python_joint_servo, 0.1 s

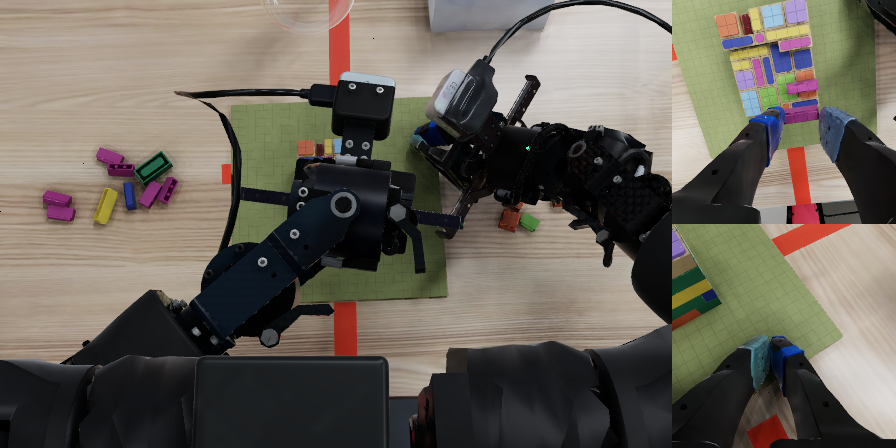R joints 26 26 -58 40 17 30 17, 318 -76 13, 42 67 -61, 85 -53 0, 0. L joints -12 -4 51 94 -3 42 80, 233 -13 85, 33 -5 -94, -17 -99 -1, 23. Camera -15 -2 849, 29 1 -96, -3 -100 -1
right.servo_j([0.459, 0.448, -1.019, 0.698, 0.289, 0.517, 0.290])
right.gripper.move(0.000)
left.servo_j([-0.205, -0.067, 0.897, 1.640, -0.046, 0.736, 1.402])
left.gripper.move(0.023)

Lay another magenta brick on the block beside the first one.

left.servo_j([-0.132, 0.019, 0.818, 1.569, 0.018, 0.678, 1.346])
left.gripper.move(0.013)
